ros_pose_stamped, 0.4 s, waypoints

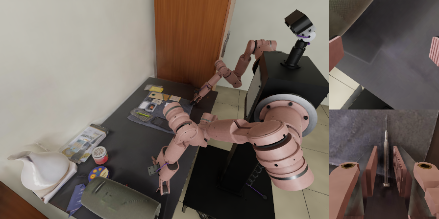R 365 -273 21, 52 11 -85, 22 -98 0, 17. L 335 451 130, 30 3 -95, 62 -77 17, 81. Camera 178 738 759, 30 -72 -63, -92 -38 0
right_pose: {position: {x: 0.3649, y: -0.2726, z: 0.0214}, orientation: {x: -0.955, y: -0.105, z: -0.275, w: 0.030}}
right_gripper: {position: 0.0170}
left_pose: {position: {x: 0.3353, y: 0.4510, z: 0.1298}, orientation: {x: 0.929, y: 0.338, z: 0.147, w: 0.039}}
left_gripper: {position: 0.0811}

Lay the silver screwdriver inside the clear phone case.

right_pose: {position: {x: 0.3642, y: -0.2723, z: 0.0216}, orientation: {x: -0.956, y: -0.101, z: -0.275, w: 0.029}}
right_gripper: {position: 0.0019}
left_pose: {position: {x: 0.3354, y: 0.4512, z: 0.1299}, orientation: {x: 0.929, y: 0.338, z: 0.147, w: 0.039}}
